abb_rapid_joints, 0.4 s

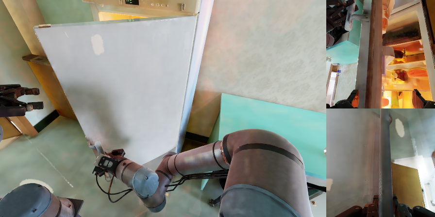R joints 156 -50 105 -209 -96 4, 221 304 148, 46 77 -44, -86 51 0, 24. L joints 116 -141 135 -125 -152 47, 242 451 452, 65 -67 -35, 72 70 0, 87. Camera -112 18 773, 74 6 -67, 11 -99 3
T_ROB_R: MoveAbsJ [155.8,-49.6,105.2,-208.8,-96.0,3.8], vmax, fine, tool0;
T_ROB_R: g_MoveTo 24.3;
T_ROB_L: MoveAbsJ [115.6,-140.5,135.3,-125.0,-152.4,46.8], vmax, fine, tool0;
T_ROB_L: g_MoveTo 87.4;

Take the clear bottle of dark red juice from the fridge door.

T_ROB_R: MoveAbsJ [153.1,-61.0,125.9,-214.5,-81.8,-4.1], vmax, fine, tool0;
T_ROB_R: g_MoveTo 0.1;
